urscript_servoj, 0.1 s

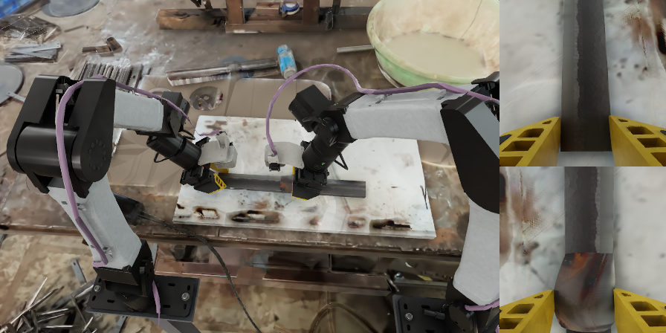R joints 41 109 69 -36 -16 -47, 260 0 41, 0 36 -93, 100 1 0, 45. L joints -4 99 48 -36 38 86, 268 171 31, 0 -62 -79, -100 1 -1, 37. Camera -163 18 703, 57 11 -82, 10 -99 -7
servoj([0.7237, 1.8986, 1.1983, -0.6253, -0.2780, -0.8260]) # right
rq_move(134) # right
servoj([-0.0641, 1.7355, 0.8441, -0.6229, 0.6670, 1.4984]) # left
rq_move(155) # left

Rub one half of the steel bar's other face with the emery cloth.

servoj([0.7731, 1.9856, 1.2828, -0.6507, -0.2403, -0.7540]) # right
rq_move(255) # right
rq_move(255) # left
